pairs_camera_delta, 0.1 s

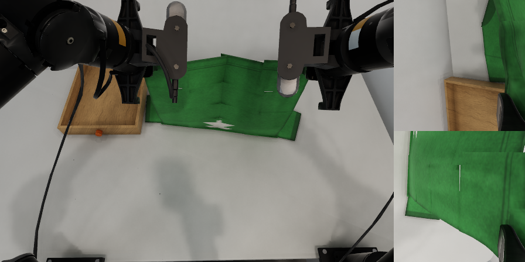R 176 -109 400, -8 -12 99, 2 -99 -11, 12. L -80 -119 426, 21 -10 97, -3 99 11, 12. Camera 621, -4 -49 -87

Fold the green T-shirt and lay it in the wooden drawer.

R: position x=+2 y=+23 z=+3 rotation rx=-0.5 ry=+0.3 rz=+0.4 grip=-12 | L: position x=-1 y=+24 z=-2 rotation rx=-0.3 ry=+0.0 rz=+0.2 grip=-12
